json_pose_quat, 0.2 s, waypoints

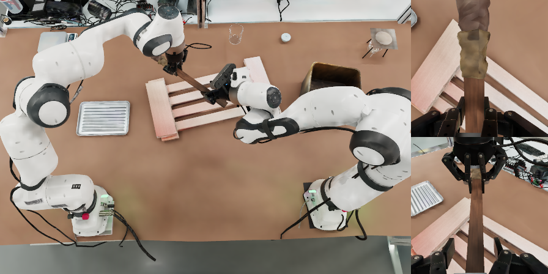R 430 -7 256, 48 60 -65, 78 -63 -1, 61. L 535 124 229, -1 0 -100, 77 -63 -1, 28. Camera -144 16 1294, 32 -1 -95, -3 -100 0
{"right": {"position": [0.430, -0.007, 0.256], "rotation": [0.184, -0.819, -0.390, -0.379], "gripper": 0.061}, "left": {"position": [0.535, 0.124, 0.229], "rotation": [0.002, -0.903, -0.429, 0.003], "gripper": 0.028}}

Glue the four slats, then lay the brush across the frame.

{"right": {"position": [0.441, 0.005, 0.243], "rotation": [0.183, -0.818, -0.390, -0.381]}, "left": {"rotation": [0.003, -0.903, -0.429, 0.002], "gripper": 0.000}}
